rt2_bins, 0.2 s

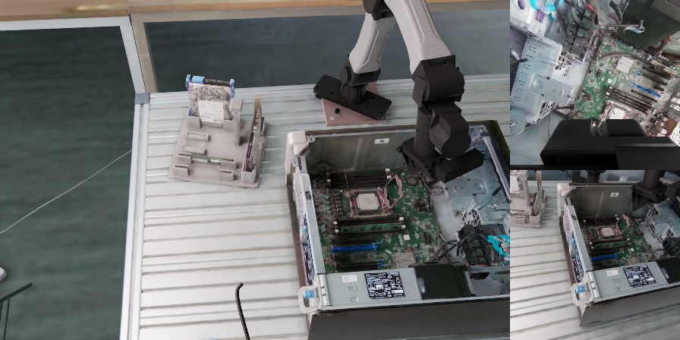R 241 230 141, 11 20 -97, 85 -53 -1, 0. Camera 1035 308 1119, -51 -30 -80, -50 86 0

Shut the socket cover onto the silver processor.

0 127 127 123 127 128 128 255
